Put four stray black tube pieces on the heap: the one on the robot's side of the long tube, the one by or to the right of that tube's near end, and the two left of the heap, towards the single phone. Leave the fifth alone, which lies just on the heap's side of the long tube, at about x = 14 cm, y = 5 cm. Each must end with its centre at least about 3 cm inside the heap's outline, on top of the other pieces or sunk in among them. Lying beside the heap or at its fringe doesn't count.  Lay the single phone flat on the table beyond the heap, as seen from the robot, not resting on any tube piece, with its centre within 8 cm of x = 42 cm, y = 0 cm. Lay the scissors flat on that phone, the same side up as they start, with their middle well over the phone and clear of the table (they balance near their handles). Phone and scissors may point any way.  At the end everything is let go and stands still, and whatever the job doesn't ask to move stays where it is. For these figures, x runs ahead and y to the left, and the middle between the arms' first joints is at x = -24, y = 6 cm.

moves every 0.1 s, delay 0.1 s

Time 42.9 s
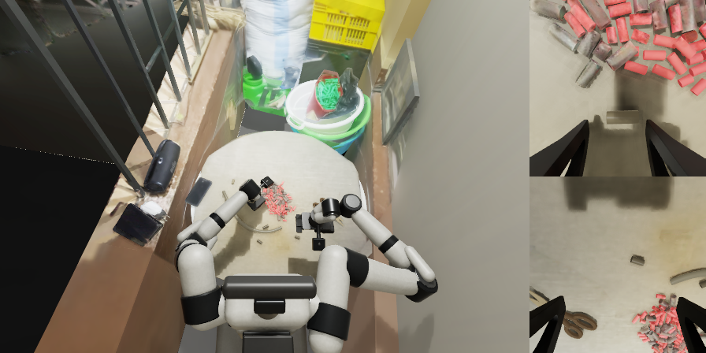C559 R550774354497600498400497500089e611716295 L498804398517597516567501425045e447740326

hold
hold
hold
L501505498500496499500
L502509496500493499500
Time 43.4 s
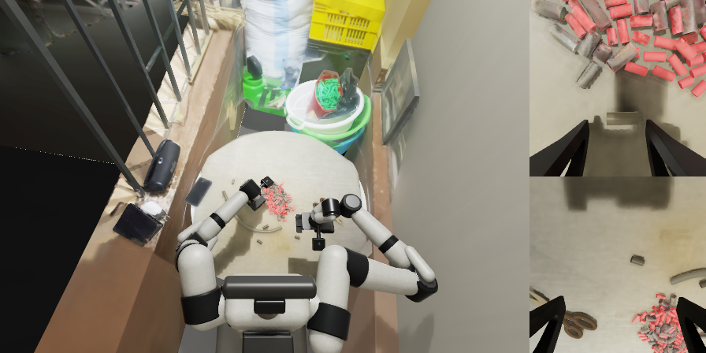C559 R550774354497600498400497500089e611716295 L498804398517597517568501426045e447740326

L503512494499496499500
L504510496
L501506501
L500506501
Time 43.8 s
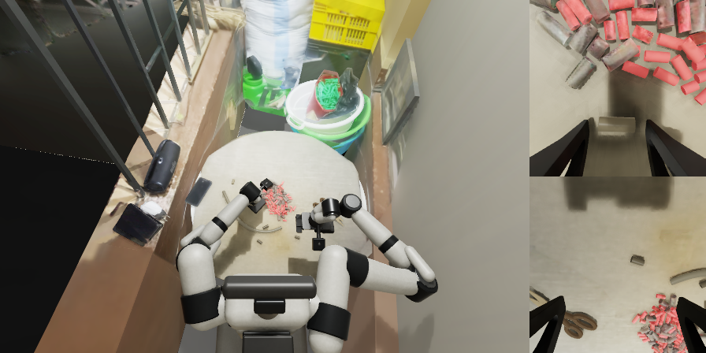C559 R550774354497600498400497500089e611716295 L498808397517597517571500430045e449744324

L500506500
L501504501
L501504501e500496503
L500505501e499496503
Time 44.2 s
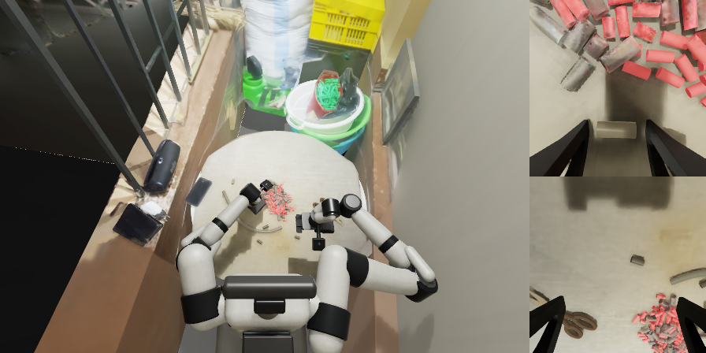C559 R550774354497600498400497500089e611716295 L498810396517597517571500430045e450744324

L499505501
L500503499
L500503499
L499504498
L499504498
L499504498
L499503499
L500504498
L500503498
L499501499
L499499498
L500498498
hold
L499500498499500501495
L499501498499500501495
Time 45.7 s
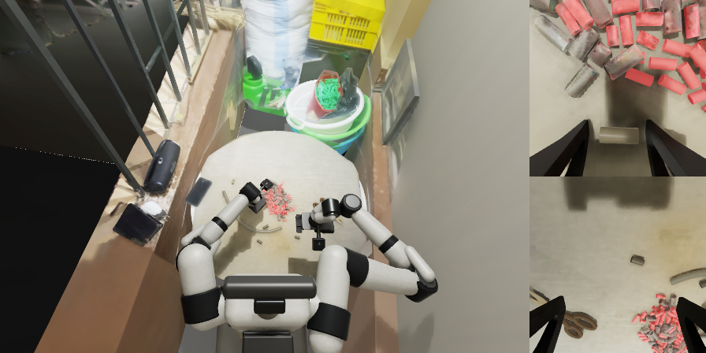C559 R550774354497600498400497500089e611716295 L499810398518597518571500430045e450743324

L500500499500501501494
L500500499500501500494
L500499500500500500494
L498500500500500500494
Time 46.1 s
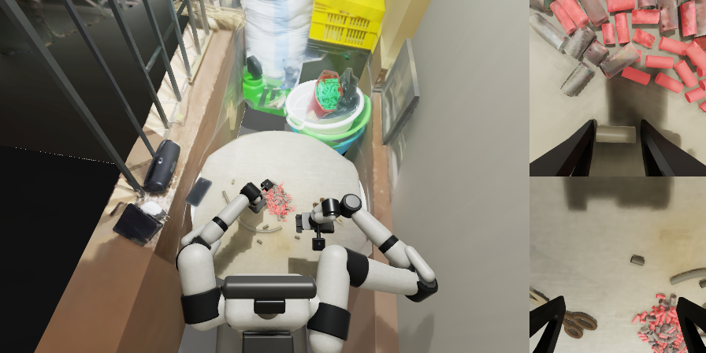C559 R550774354497600498400497500089e611716295 L499810397517597518571500430036e450743324

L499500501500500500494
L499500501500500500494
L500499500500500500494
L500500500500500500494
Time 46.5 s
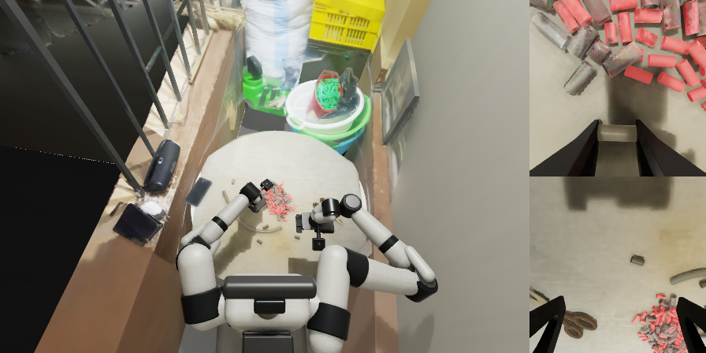C559 R550774354497600498400497500089e611716295 L499810397517597518571501430029e449743325

L500501500500500500495
L500500500500500500495
L500500500500500500507
hold
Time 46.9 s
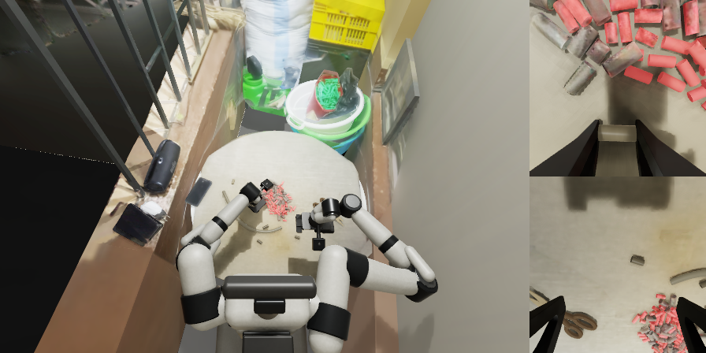C559 R550774354497600498400497500089e611716295 L499810397517597518571501430028e449743325

hold
hold
L501488500
L500476500
L510470506502498498500
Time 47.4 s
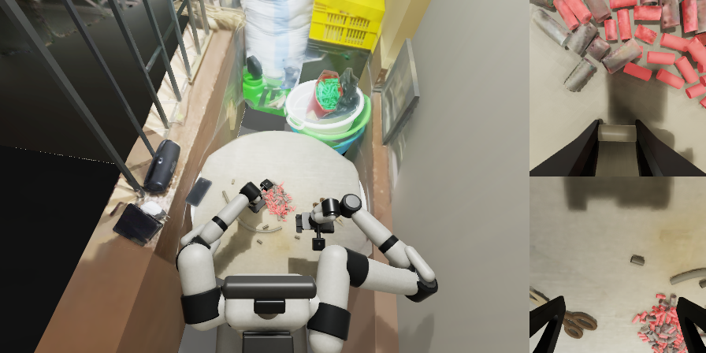C559 R550774354497600498400497500089e611716295 L498808397516597517571500430028e450743325

L520472511504495496500
L530484513504495496500
L539494512503497496500
L535499513502497497500
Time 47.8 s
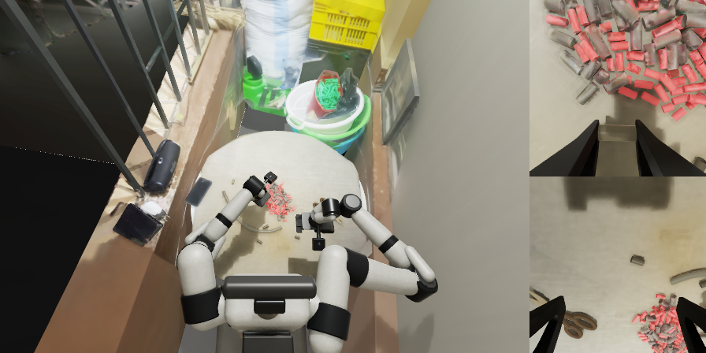C559 R550774354497600498400497500089e611716295 L506799401519596522575501433028e454743326

L523499511502497498500
L518503508503498498500
L513509507503498498500e509499502
L510513504501498499500e507498502
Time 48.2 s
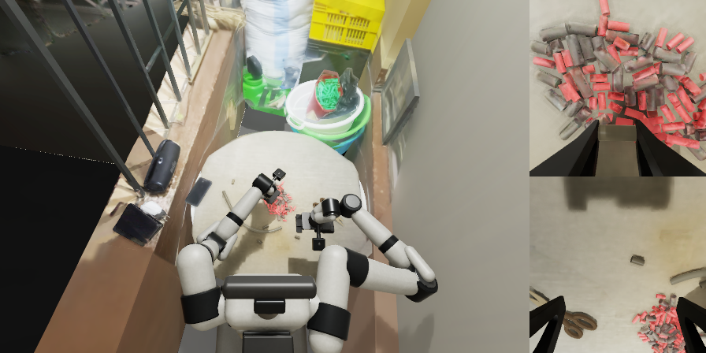C559 R550774354497600498400497500089e611716295 L514800405521594526577501436028e463744328

L508510504501498499500
L510502506502499499500
L509502505
L505504503501499499500
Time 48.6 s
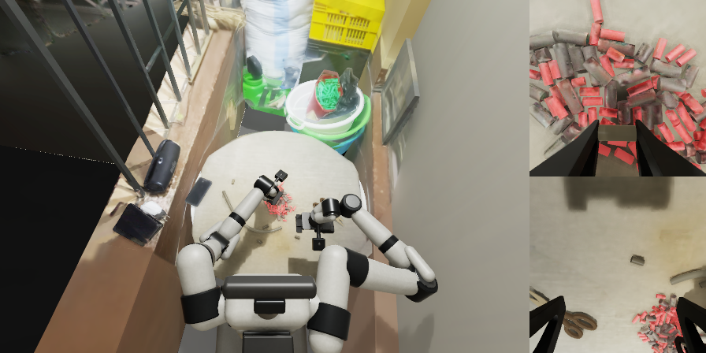C559 R550774354497600498400497500089e611716295 L517804406522594527578500437028e465743328

L504503504
L504503504502498500500
L505503503
L506503503e502497502
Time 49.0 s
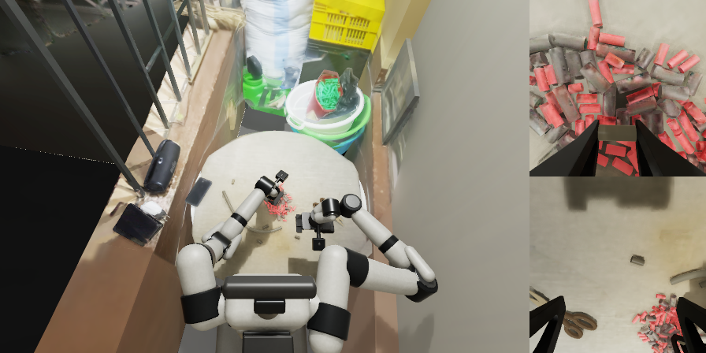C559 R550774354497600498400497500089e611716295 L518806406522594528579500438028e466744328

L504502503e500496503
L502499502501500499514
L502498501501500499513
L502499500501500500509
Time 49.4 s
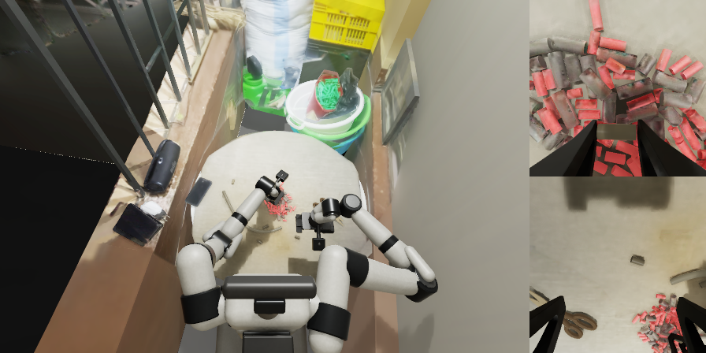C559 R550774354497600498400497500089e611716295 L519807407522593529579500439036e467743329

L502499500
L503499500
L502500499
hold
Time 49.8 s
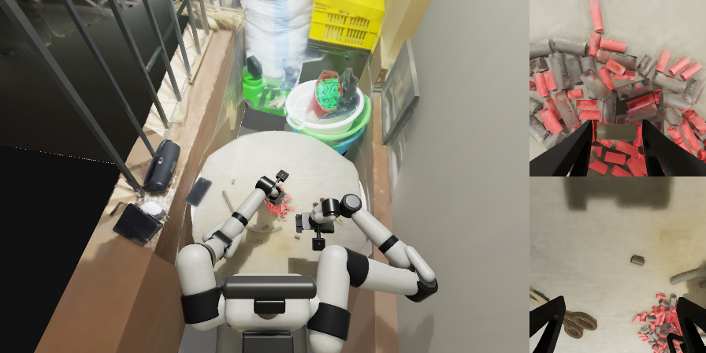C559 R550774354497600498400497500089e611716295 L519806407521593529579501439040e467743329

hold
hold
hold
L500497500
L501494500
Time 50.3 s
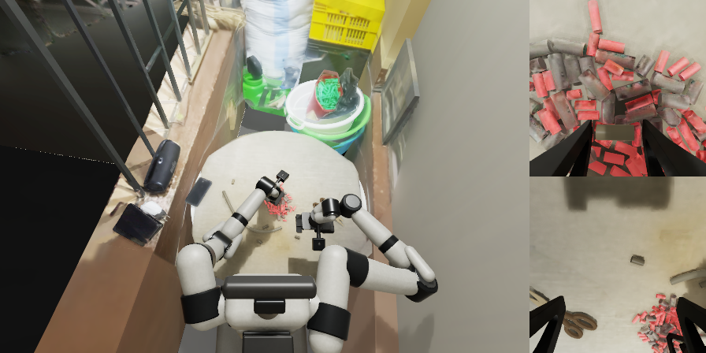C559 R550774354497600498400497500089e611716295 L519806407522593529579501439040e467743328

L500488500
L498484500
L485484507500495500500
L470486513501490500500
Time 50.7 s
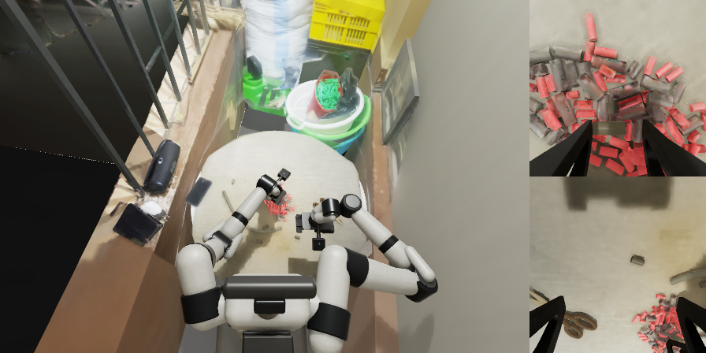C559 R550774354497600498400497500089e611716295 L520801407523593530579500439040e467743328

L471493511501491501500
L472503506499494501495
L469504509499494500495e486498501
L459502515500491500494
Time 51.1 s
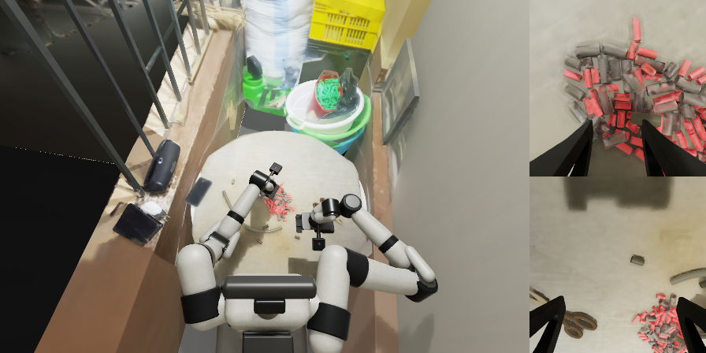C559 R550774354497600498400497500089e611716295 L513798411520592534584501446039e465744328

L467499514502493501494
L471500513501494501494
L468500514501493500500
L461499517501492500500
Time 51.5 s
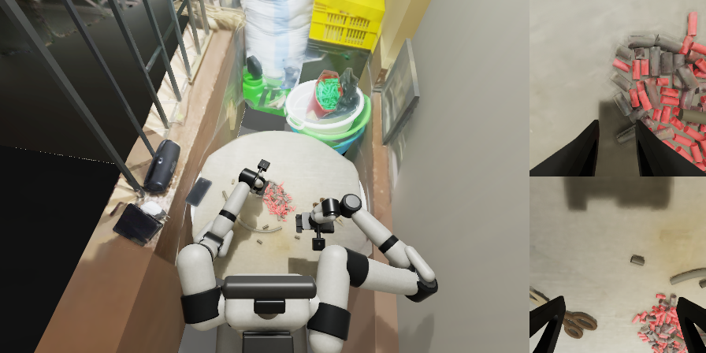C559 R550774354497600498400497500089e611716295 L499799416517592536590501456029e460744328

L470500511500494501500
L473501511500495500500
L470500514501493499500
L464499516501492500500
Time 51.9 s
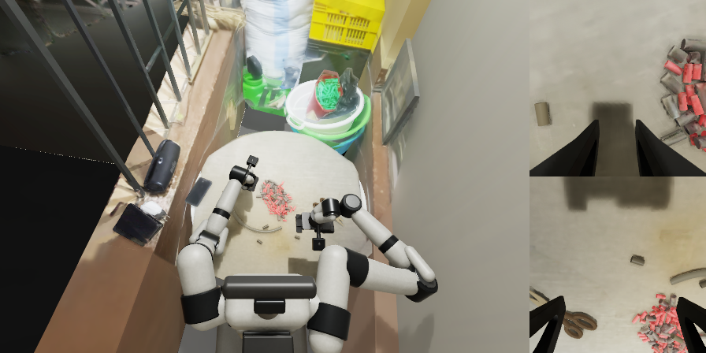C559 R550774354497600498400497500089e611716295 L488799421513591539593502464029e458742329

L471500511501494501500
L480505508501496500500
L483508507500496500500
L482511505499496500500
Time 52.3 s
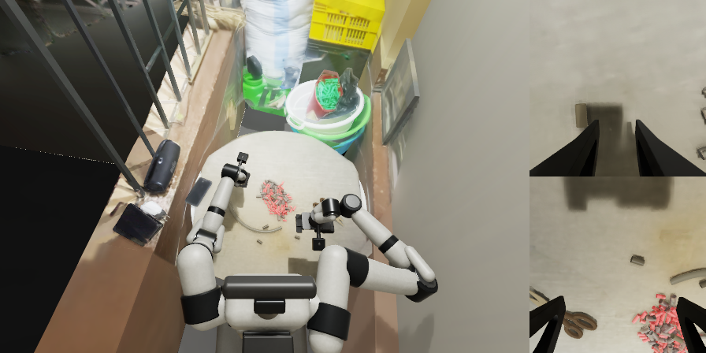C559 R550774354497600498400497500089e611716295 L480799425511590542595502470029e456741330

L487506506500496500500
L490503506
L492502505501498500500
L495502504
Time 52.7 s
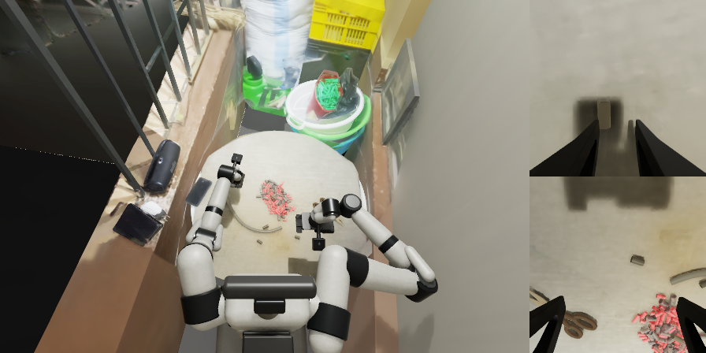C559 R550774354497600498400497500089e611716295 L473803427508591541597503476029e456740330

L495502504500498499500
L495504502
L496501504500499500500
L497500504501499500500
